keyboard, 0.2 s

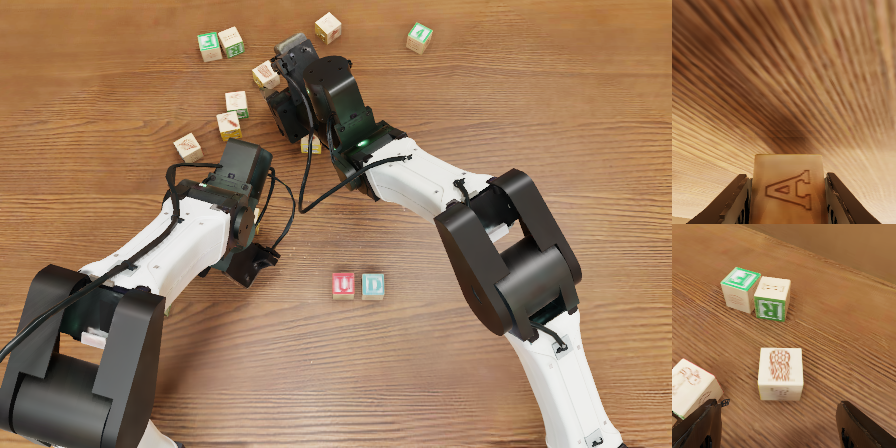R -71 829 510, -53 47 71, 80 0 60, 54. L -200 858 289, -45 86 26, -48 2 -88, 29. Camera 892, 1 94 33, 100 -1 0

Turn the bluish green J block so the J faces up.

R> x1 L> f3 w2 x29
